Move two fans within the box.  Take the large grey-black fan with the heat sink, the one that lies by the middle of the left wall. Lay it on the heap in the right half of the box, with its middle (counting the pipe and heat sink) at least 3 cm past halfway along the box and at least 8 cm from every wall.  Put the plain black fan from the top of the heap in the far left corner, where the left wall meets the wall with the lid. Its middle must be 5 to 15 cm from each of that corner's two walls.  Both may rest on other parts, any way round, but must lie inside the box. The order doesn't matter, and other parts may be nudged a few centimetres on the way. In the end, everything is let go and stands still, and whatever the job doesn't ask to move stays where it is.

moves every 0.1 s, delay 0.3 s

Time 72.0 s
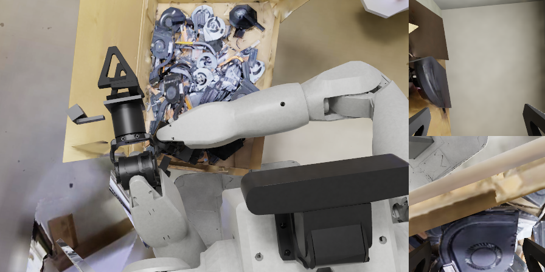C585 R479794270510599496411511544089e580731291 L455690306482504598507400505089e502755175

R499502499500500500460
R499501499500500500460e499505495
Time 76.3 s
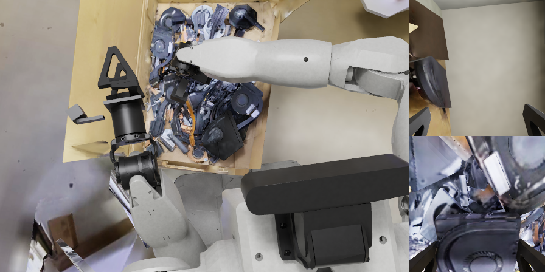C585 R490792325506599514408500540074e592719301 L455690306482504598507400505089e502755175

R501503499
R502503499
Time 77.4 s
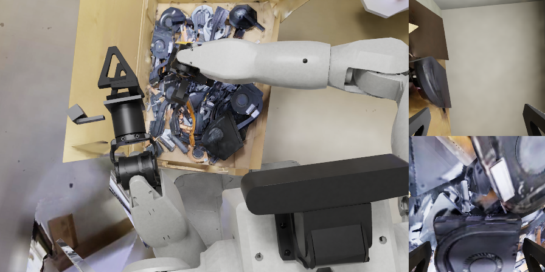C585 R490793324506599514408500540089e592720301 L455690306482504598507400505089e502755175

R505448492493497497500
R510447480489496495500
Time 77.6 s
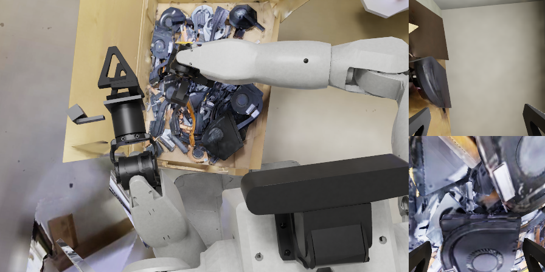C585 R490790323507599513408502539089e592719301 L455690306482504598507400505089e502755175

R516461464486495494500e508472517
R519475456486494494500e509473515
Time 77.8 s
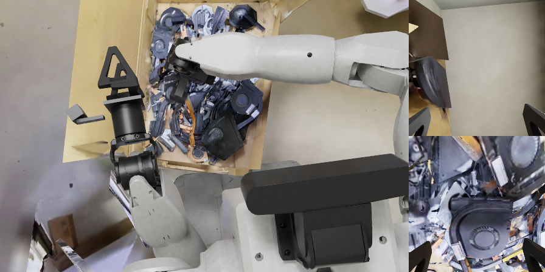C585 R490780322509599509408505538089e593716304 L455690306482504598507400505089e502755175

R522486458489495493500
R521493460490496495500
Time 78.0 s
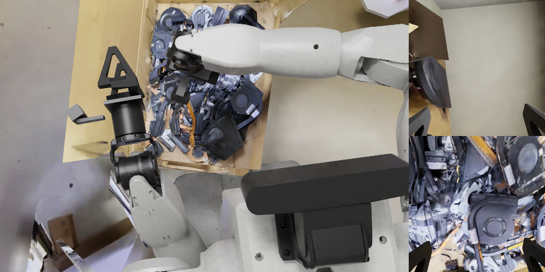C585 R492771316512599500407512535089e594711306 L455690306482504598507400505089e502755175

R518498462490497496500e508489505
R518502462491497496500e506486507
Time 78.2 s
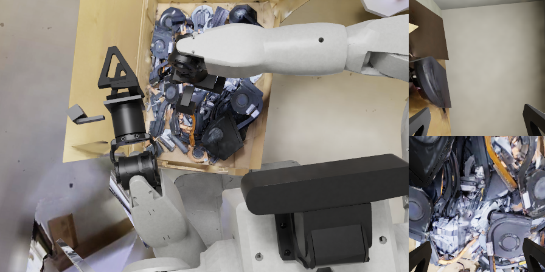C585 R496767307517598490406519529089e595707309 L455690306482504598507400505089e502755175

R514501474496498497500
R508498482498499500500
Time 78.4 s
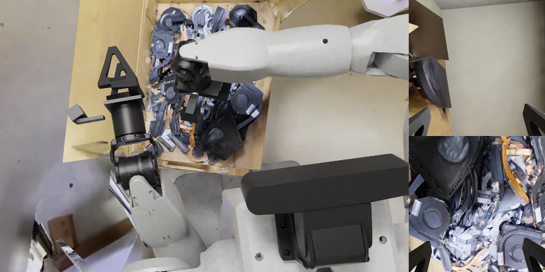C585 R500765299520597484406524525089e597706309 L455690306482504598507400505089e502755175

R506506487
R504512492e501494503
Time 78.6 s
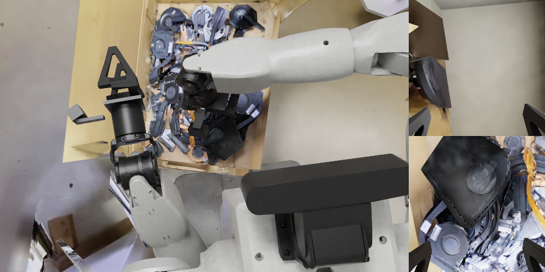C585 R504768290525594478407529521089e598705310 L455690306482504598507400505089e502755175

R502510495e499493504
R502501500
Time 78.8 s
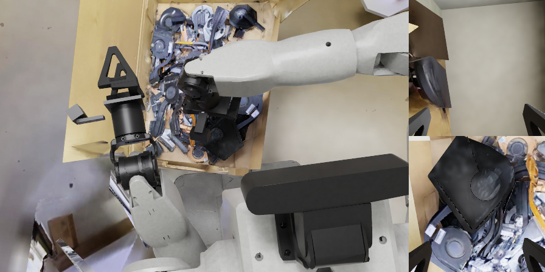C585 R505767288524594478406529521089e599704310 L455690306482504598507400505089e502755175

R497494505
R498496503
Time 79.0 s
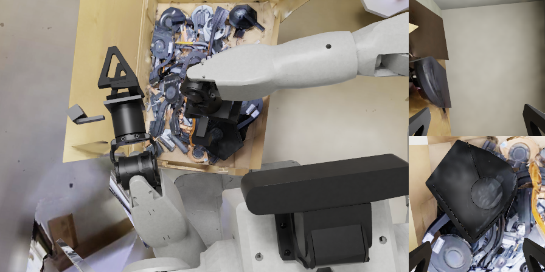C585 R506771285525594477406529520089e599704310 L455690306482504598507400505089e502755175

hold
hold
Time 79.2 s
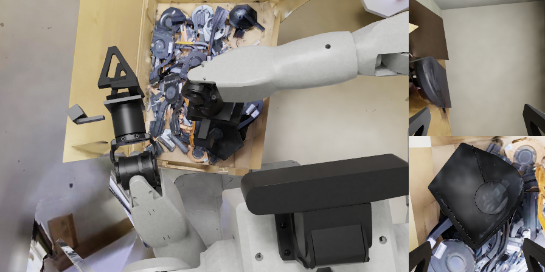C585 R506771285525594476407529520089e600704310 L455690306482504598507400505089e502755175

hold
hold
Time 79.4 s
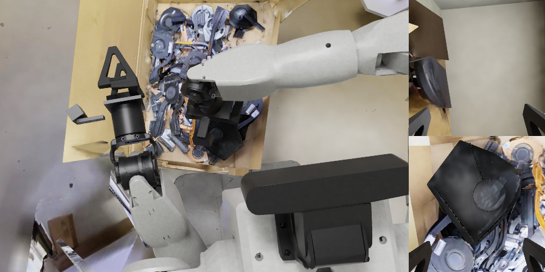C585 R506770286524594477406529520089e599703310 L455690306482504598507400505089e502755175

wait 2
R504509502507498500500
R507518504513496500500
R509523500512496500500
R507523497509497500500
R505521499505498500500
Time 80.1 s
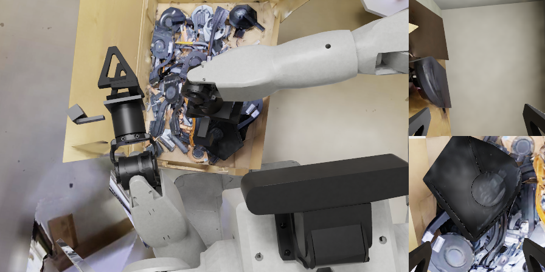C585 R507772288525595484407528522089e599703310 L455690306482504598507400505089e502755175

R504519497e507522487
R502515494e508526485
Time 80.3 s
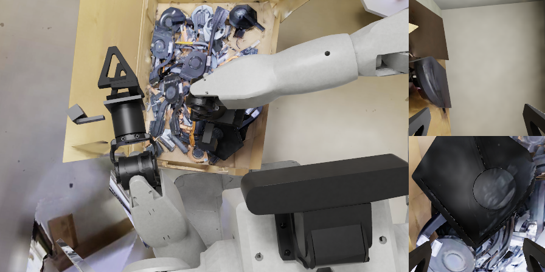C585 R509777287526596492406527521089e599703311 L455690306482504598507400505089e502755175

R503516488
R505512486
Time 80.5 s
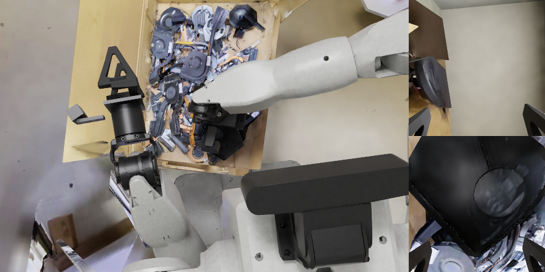C585 R510781288526596496406526521089e599704310 L455690306482504598507400505089e502755175

R501505490
R500502494500500501460e503510494
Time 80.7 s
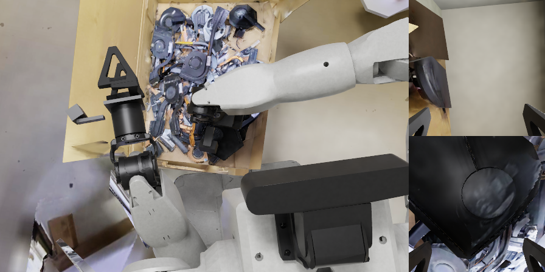C585 R509783287525597497405525521089e600708307 L455690306482504598507400505089e502755175

R500501497500500501460e503509494
R501502494499499500460
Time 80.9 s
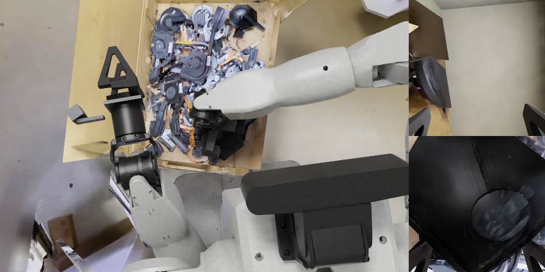C585 R510785285526596495406527521089e600710306 L455690306482504598507400505089e502755175

R502502496499499499460
R501501497499499500460
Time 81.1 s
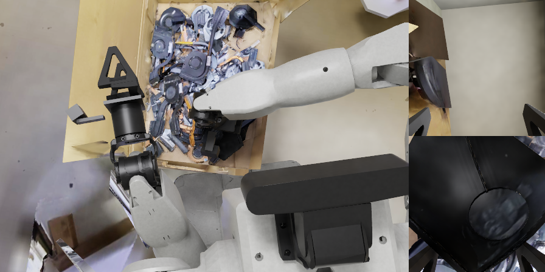C585 R509785285525597497406525521074e601711306 L455690306482504598507400505089e502755175

R501501498499500500460
R501493498
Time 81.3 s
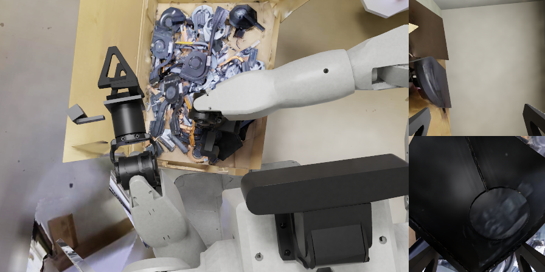C585 R509785285525597497406525522073e601712305 L455690306482504598507400505089e502755175

R501484498
R501477499
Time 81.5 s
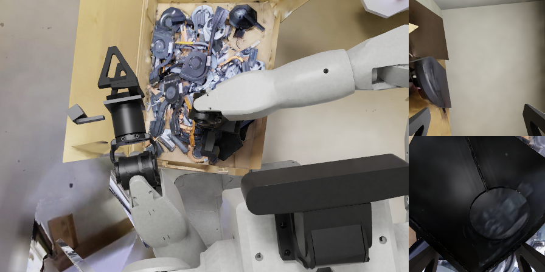C585 R509785285525597497406525521073e601712305 L455690306482504598507400505089e502755175

R498474502
R498483505
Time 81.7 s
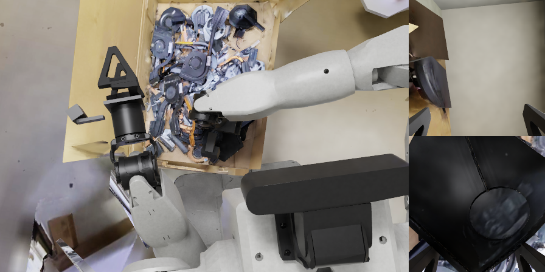C585 R510784284526597496406526520073e601712305 L455690306482504598507400505089e502755175

R499493503
R500499502
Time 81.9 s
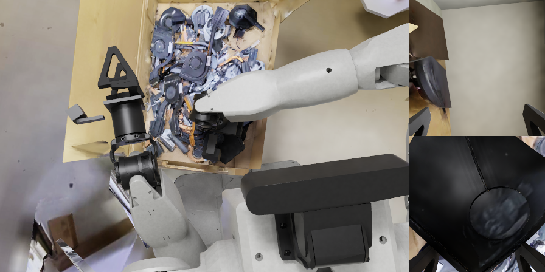C585 R510780283526596495406526520073e601710306 L455690306482504598507400505089e502755175

R501499501
hold
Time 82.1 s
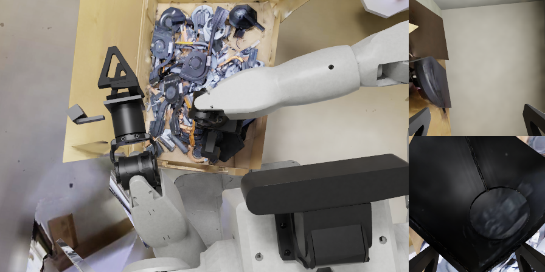C585 R510777284525597496405525520073e601709307 L455690306482504598507400505089e502755175

R490500504501501500490
R480500508502502501490
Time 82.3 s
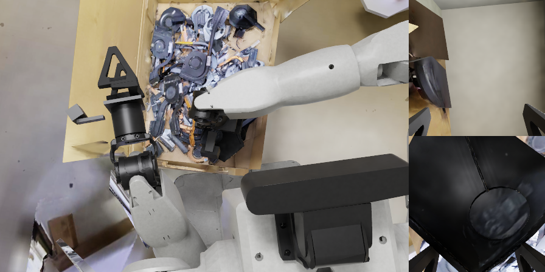C585 R510777284525597496405525521073e601709307 L455690306482504598507400505089e502755175

R465501513504503502490
R456500516506503502490
R449503518508504503490
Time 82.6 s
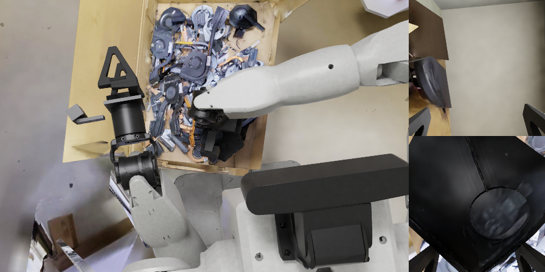C585 R509777285526597496406526522073e600709307 L455690306482504598507400505089e502755175

R447505518508505504490
R454513515507505503490
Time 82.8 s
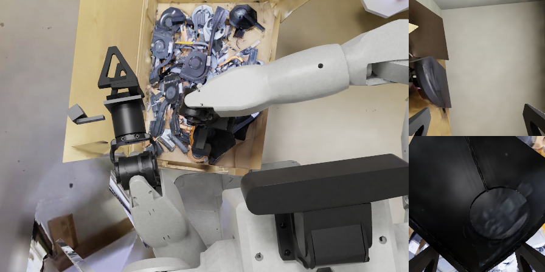C585 R503778287525597497406525524073e594709307 L455690306482504598507400505089e502755175

R461519513505504502490
R474525507502502502490
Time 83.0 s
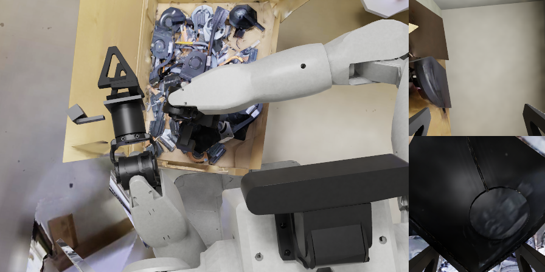C585 R493779291524597502407522529073e586710308 L455690306482504598507400505089e502755175

R484529502
R493527500
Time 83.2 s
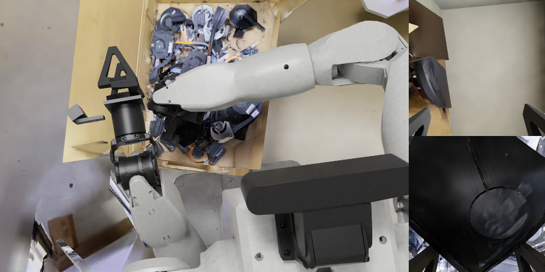C585 R484781295522597506408519533073e579711307 L455690306482504598507400505089e502755175

R496523500
R496515500
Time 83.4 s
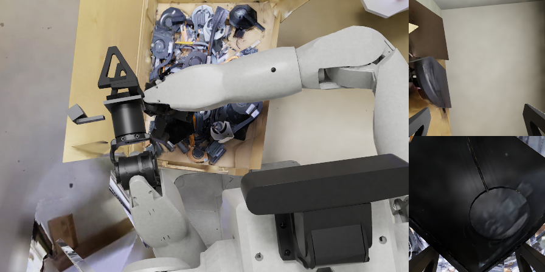C585 R479785296520598507408517535073e574713305 L455690306482504598507400505089e502755175

R496510500e498514489
R496505500501499500518e499512491
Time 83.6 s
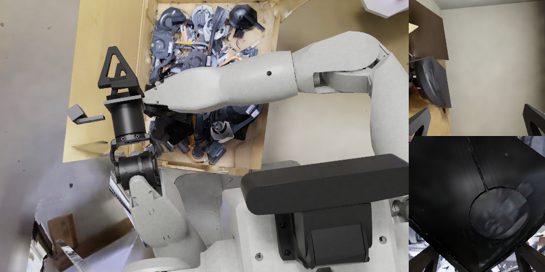C585 R479791296521598506408518535073e573715303 L455690306482504598507400505089e502755175

R499504498500500500518
R501503498499500499516
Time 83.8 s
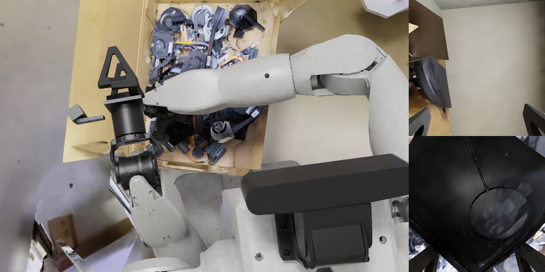C585 R478794297521598507408517535073e572717302 L455690306482504598507400505089e502755175

hold
hold
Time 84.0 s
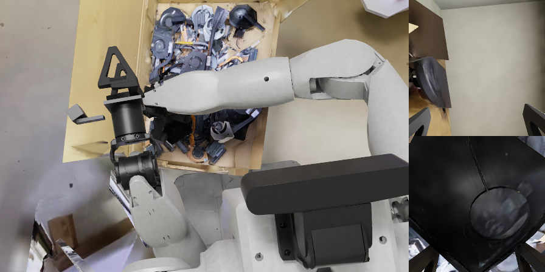C585 R477794297520598508408516535080e572719300 L455690306482504598507400505089e502755175

hold
hold
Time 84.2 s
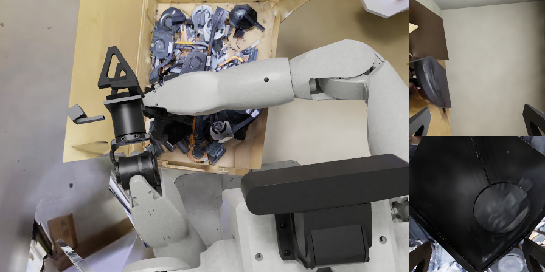C585 R478794297521597508408517535089e572719300 L455690306482504598507400505089e502755175

hold
hold
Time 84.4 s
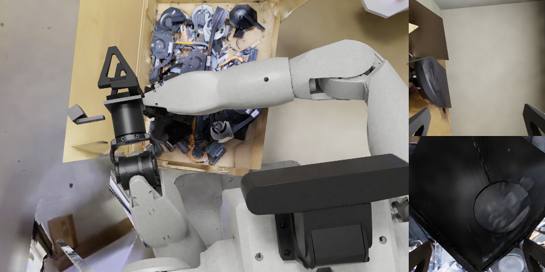C585 R478795297521597508408517535089e572719300 L455690306482504598507400505089e502755175

hold
hold
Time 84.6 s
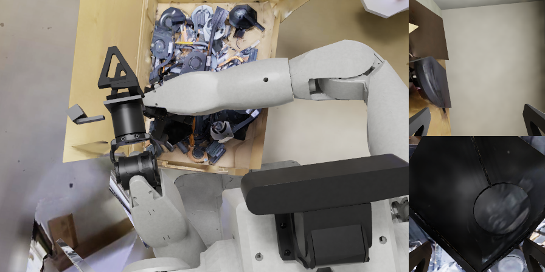C585 R478795297521597508408517534089e572719300 L455690306482504598507400505089e502755175

R499489499
R499478499
R506466500
R513458503
R521460506
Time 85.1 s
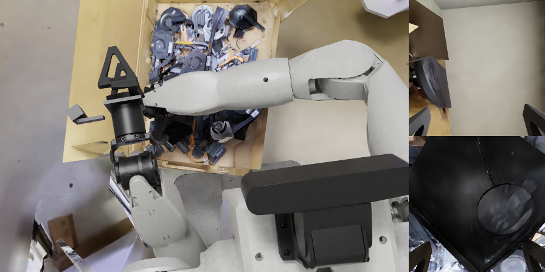C585 R478793296522597507408519534089e572719300 L455690306482504598507400505089e502755175

R525466507
R522473504
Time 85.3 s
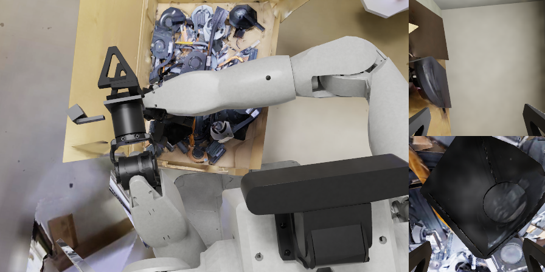C585 R478786294521597506408518533089e573717302 L455690306482504598507400505089e502755175

R519476503e517475515
R510486503e509480512
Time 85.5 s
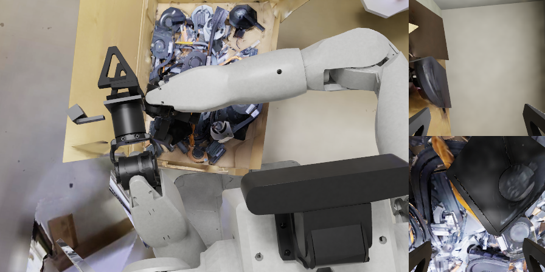C585 R483779295521597507408518534089e578713305 L455690306482504598507400505089e502755175

R503491507
R498497504
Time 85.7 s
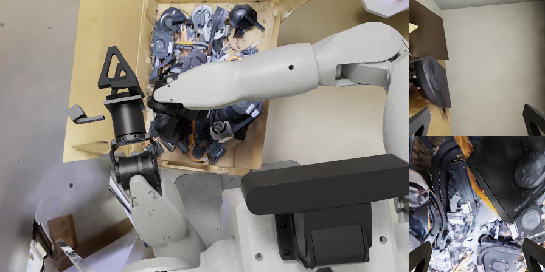C585 R487774295522597506408519534089e582710307 L455690306482504598507400505089e502755175

R499500502
hold
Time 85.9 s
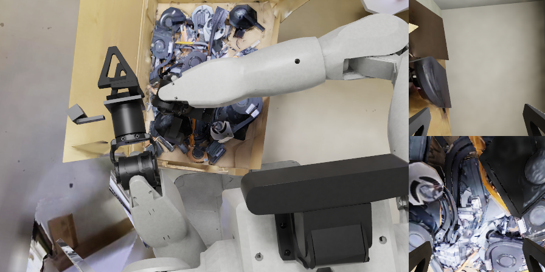C585 R489771295522597506408519534089e584706310 L455690306482504598507400505089e502755175

hold
hold
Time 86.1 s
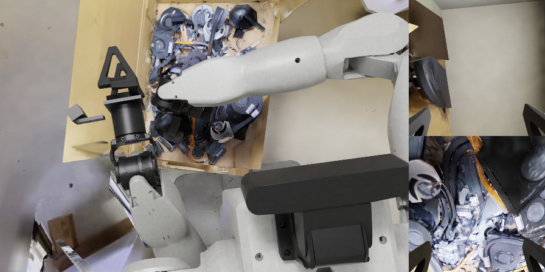C585 R489771295522597506408518534089e584706310 L455690306482504598507400505089e502755175

hold
hold
hold
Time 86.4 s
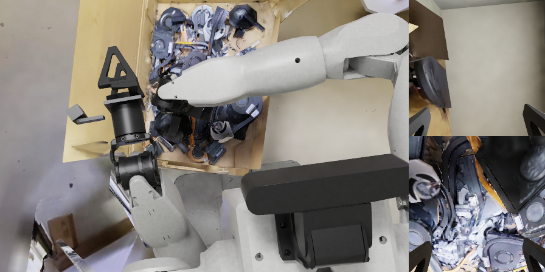C585 R489771296521597506408518534089e584706310 L455690306482504598507400505089e502755175

hold
hold
